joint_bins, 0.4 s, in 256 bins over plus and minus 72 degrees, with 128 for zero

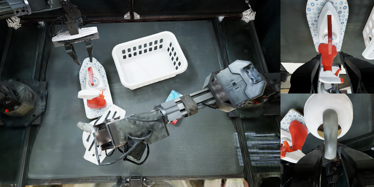R joints 20 40 -52 -15 84 -132, -162 113 200, 15 36 -92, -89 45 3, 20. L joints 38 1 19 -24 82 -62, 107 178 157, -43 -10 -90, 23 -97 -1, 34. Camera -250 -13 773, 34 -2 -94, -4 -100 1

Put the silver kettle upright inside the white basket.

126 111 129 127 136 151 0 128 128 128 128 128 128 139
